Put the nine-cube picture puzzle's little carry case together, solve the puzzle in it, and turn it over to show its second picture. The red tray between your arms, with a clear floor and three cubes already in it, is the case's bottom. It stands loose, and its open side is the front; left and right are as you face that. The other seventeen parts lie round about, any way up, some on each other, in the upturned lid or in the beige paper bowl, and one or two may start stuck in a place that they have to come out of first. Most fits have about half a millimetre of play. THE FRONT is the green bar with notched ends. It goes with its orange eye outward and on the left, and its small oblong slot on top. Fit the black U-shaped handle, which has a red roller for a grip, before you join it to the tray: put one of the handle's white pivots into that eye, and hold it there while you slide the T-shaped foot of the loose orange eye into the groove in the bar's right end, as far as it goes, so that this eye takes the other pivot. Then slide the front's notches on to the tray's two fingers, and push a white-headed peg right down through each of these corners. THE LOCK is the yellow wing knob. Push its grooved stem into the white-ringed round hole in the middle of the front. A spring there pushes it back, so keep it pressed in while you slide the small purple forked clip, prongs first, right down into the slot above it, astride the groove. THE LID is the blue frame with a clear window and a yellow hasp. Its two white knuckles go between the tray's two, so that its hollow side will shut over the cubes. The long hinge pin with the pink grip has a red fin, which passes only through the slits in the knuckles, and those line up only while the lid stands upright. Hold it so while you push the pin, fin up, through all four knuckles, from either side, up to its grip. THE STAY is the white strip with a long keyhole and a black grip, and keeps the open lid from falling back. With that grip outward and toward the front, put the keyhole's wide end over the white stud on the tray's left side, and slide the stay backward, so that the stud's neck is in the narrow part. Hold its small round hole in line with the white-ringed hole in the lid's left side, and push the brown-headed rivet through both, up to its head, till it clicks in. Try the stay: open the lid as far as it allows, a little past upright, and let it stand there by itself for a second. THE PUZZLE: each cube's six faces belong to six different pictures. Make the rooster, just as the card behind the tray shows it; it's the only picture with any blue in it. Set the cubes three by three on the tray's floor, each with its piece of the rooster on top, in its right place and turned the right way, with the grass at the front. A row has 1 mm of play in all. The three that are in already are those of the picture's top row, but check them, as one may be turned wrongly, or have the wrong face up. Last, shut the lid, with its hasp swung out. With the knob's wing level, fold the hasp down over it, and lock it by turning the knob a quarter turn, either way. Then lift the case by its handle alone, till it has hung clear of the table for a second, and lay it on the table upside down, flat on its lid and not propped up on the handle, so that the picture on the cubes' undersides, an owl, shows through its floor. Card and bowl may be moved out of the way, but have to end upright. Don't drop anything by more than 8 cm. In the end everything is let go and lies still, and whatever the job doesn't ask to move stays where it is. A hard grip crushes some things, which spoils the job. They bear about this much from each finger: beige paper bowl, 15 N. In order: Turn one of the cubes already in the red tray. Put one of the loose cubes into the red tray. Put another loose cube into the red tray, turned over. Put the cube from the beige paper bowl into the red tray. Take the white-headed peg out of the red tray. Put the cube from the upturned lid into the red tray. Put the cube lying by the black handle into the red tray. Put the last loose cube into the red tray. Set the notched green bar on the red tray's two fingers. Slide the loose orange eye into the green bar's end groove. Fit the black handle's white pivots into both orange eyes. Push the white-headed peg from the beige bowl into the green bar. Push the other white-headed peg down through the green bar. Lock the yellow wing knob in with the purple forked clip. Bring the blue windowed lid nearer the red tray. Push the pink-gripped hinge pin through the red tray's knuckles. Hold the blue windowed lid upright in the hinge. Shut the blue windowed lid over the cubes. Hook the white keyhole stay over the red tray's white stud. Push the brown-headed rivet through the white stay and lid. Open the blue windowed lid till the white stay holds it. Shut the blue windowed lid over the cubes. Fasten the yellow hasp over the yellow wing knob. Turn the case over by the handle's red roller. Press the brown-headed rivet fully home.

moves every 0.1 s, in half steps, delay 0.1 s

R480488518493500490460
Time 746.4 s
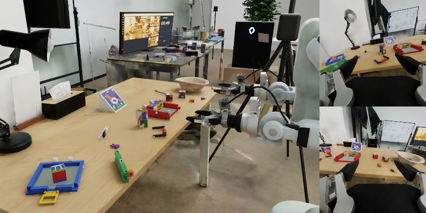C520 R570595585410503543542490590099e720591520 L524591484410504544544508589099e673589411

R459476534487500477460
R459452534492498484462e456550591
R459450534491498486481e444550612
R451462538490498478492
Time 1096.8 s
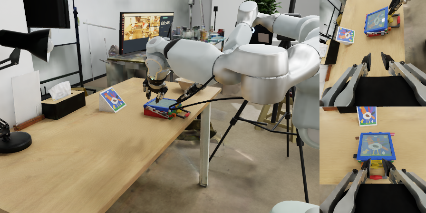C520 R523604556433567534543498590035e610508602 L490587513488575565590536476029e554534389

R524528489e489498490
R518528492
R515530493
R510536498
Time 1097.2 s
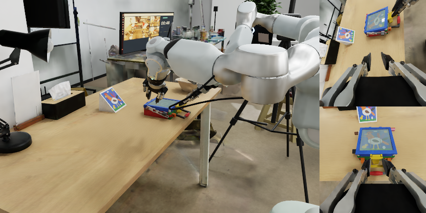C520 R526609555433567534543498590035e608510601 L490587513488575565590536476029e554534389

R503536501
R495532504
R494528505
R494520505
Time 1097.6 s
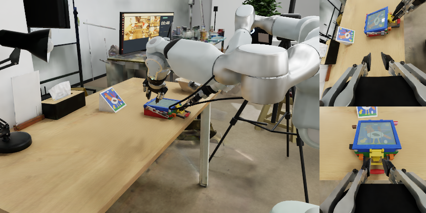C520 R525615555434567533543498590035e607513600 L490587513488575565590536476029e554534389

R494516505
R492512506
R492512506
R490510507
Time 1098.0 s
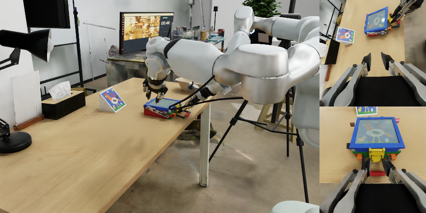C520 R524617556434567533543498590035e606515600 L490587513488575565590536476029e554534389

R489510505e503516505
R491508504e503516505
R497504503
R498500505
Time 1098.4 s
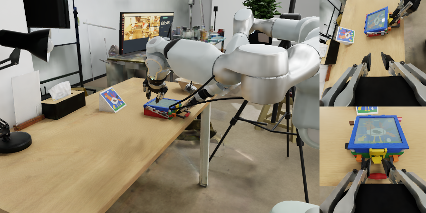C520 R522619556434567533543497590035e606517600 L490587513488575565590536476029e554534389

R500498504
R500498504
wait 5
R501490497
R503482497
R504478498500500500493
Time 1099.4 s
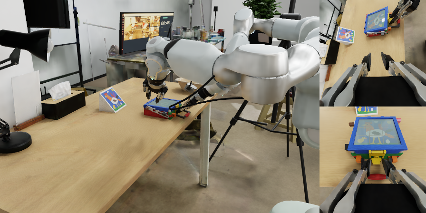C520 R522617557434567533543498590035e607516601 L490587513488575565590536476029e554534389

R504478500500500500493
R506486504500500500495
R509494509
R506502508
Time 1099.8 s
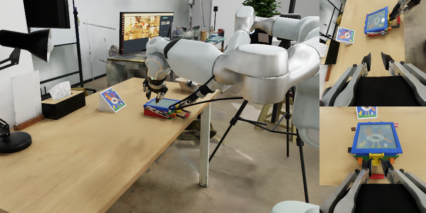C520 R523614557433567533543498590028e608514602 L490587513488575565590536476029e554534389

R504508505
R503512501
R503518501
R501518502
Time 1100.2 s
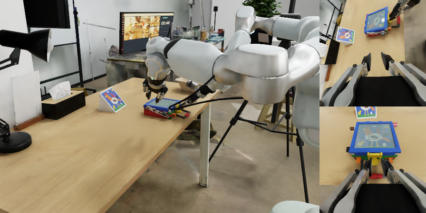C520 R523615558433567533543498590028e608514602 L490587513488575565590536476029e554534389

R502518499
R502514499
R504514498
R503512501
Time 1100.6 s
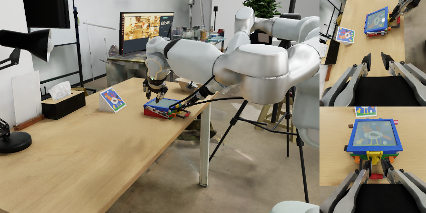C520 R523617558433567533543498590028e608516602 L490587513488575565590536476029e554534389

R505512502
R502510499501500497489
R499510494499500498489
R497508495500500500482
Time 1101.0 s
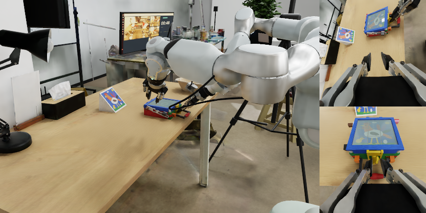C520 R523618557433567533542498591020e608516602 L490587513488575565590536476029e554534389

R501506497502500499487
R501506497501500497493
R501506497
R499506498
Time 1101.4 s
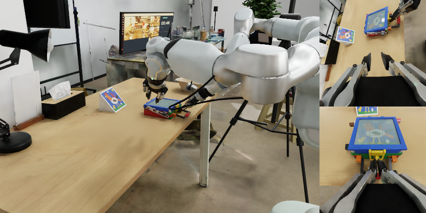C520 R523618557433567533542498591007e607516601 L490587513488575565590536476029e554534389

R499506498
R501506497
R501506497
R501506497
R501504497
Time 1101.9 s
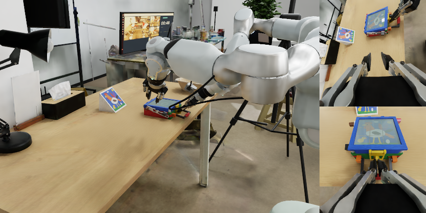C520 R522618557434567533543497590007e607517601 L490587513488575565590536476029e554534389

hold
hold
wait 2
R502502499500500500513
R502502499500500500513
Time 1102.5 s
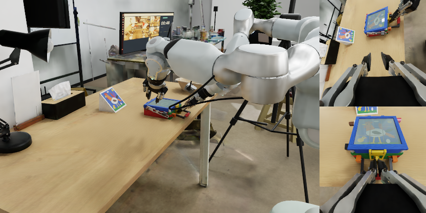C520 R522619556434567533542497590010e606517601 L490587513488575565590536476029e554534389

R501498502500500500510
R499496503
R499496503
R499498503
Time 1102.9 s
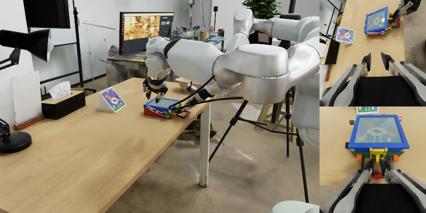C520 R523619556434567533542497591019e607516601 L490587513488575565590536476029e554534389

R499498503
R517480494502498499512
R535462486503494497512
R530472484507480486509
R516486491511472480500
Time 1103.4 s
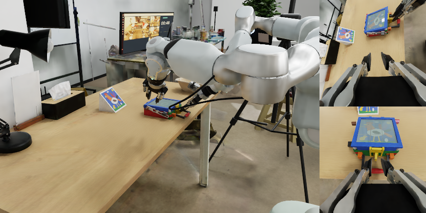C520 R528615554435570530535493593031e609512602 L490587513488575565590536476029e554534389

R507492501511470480500
R508496503511470480500
R507496506511470480500
R504494505509468481500e524478513
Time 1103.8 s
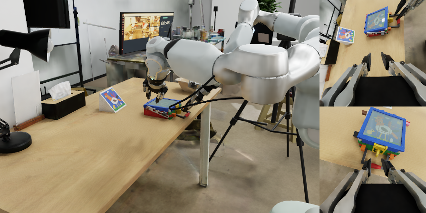C520 R530614553441578521511482598031e613505604 L490587513488575565590536476029e554534389

R503494507508470483500e526482514
R503494505508470483500
R502494504509466485500
R502494508509466485500
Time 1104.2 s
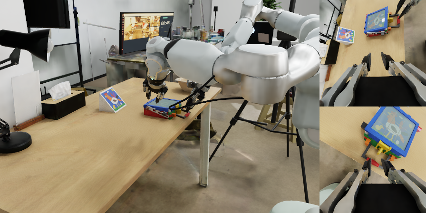C520 R532614553447584512483476596031e617500605 L490587513488575565590536476029e554534389

R504496509506468484500
R502494508507468486500
R502496510506466489500
R505496506505466487500e501452478
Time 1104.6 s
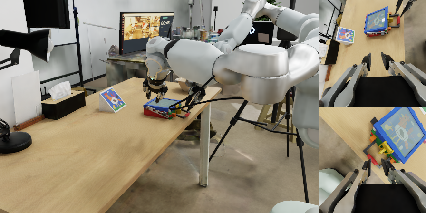C520 R534613553455589502456476587031e619494605 L490587513488575565590536476029e554534389

R504496509505466487500e497444469
R501492511507464490500
R503498512504466489500
R505498506502464490500e491460467
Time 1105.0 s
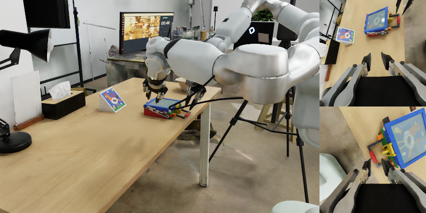C520 R536612554464593493433479571031e619486600 L490587513488575565590536476029e554534389

R503496507502464490500e485454458
R503496512503464492500
R501498511501464493500
R503498507499462494500e488488479
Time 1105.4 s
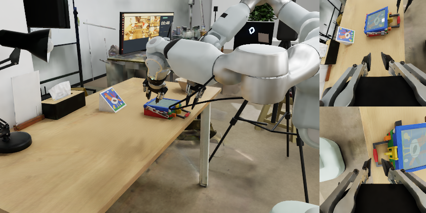C520 R538612554473595484415484550031e618481596 L490587513488575565590536476029e554534389

R496496506501480497500e490490483
R495498509
hold
hold
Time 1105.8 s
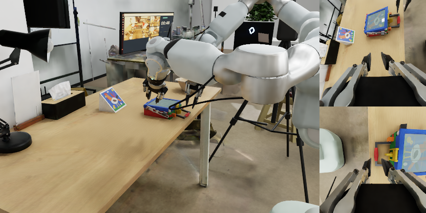C520 R537611555476595482410485542031e616480594 L490587513488575565590536476029e554534389

hold
R494516496500498500492
R489528494500498500492
R490532492500500500494
R493518494
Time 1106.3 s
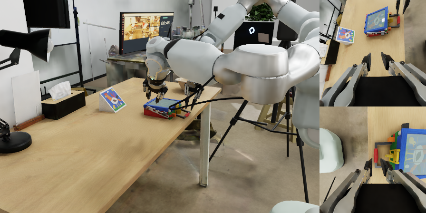C520 R536616554476595482410485542024e614482593 L490587513488575565590536476029e554534389

R495514494
R493514494
R495516494
R493514494
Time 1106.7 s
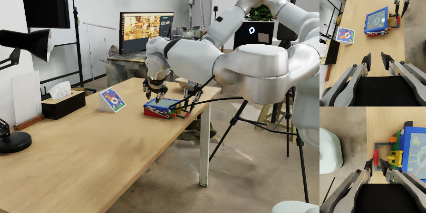C520 R535618554476595482410485542024e612484593 L490587513488575565590536476029e554534389

R493514494
R495516494
R497512495e494518507
R497506495499498498482e499514507
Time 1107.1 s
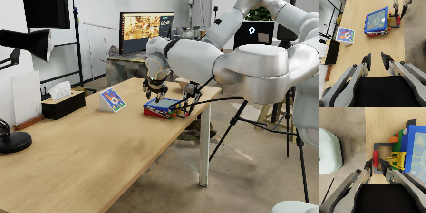C520 R534621553476595482410485541024e611486593 L490587513488575565590536476029e554534389

R497502499500498500482
R498500501500500500489
R498500501500500500492
R498500501500500500492
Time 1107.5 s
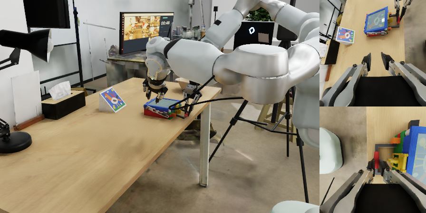C520 R534621553477596482410486541015e611486593 L490587513488575565590536476029e554534389

R498500501500500500492
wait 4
R493470503503500505490
R487440506505500511490
R471422513507500515490
R460428518506500513490
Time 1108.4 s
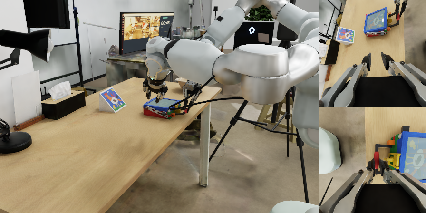C520 R531612554472595484411480540015e614482593 L490587513488575565590536476029e554534389

R460430518505500511490
R465426516503500507490
R464420512501500506490
R457418516502500508490
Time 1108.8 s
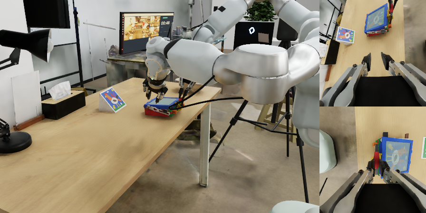C520 R525599558467593487412474540015e617477592 L490587513488575565590536476029e554534389

R453424517502500508490
R449426519503500505490
R442432522503500505490
R435434526503500507490
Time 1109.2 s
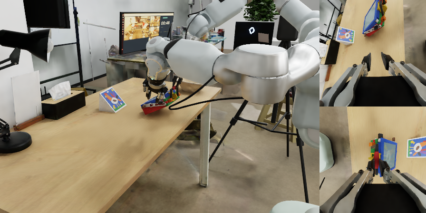C520 R516586562464593488413471540015e618473590 L490587513488575565590536476029e554534389

R436444527503500505490
R436452527503500505490e481514498
R456470518e487516506
R457472516500500504490
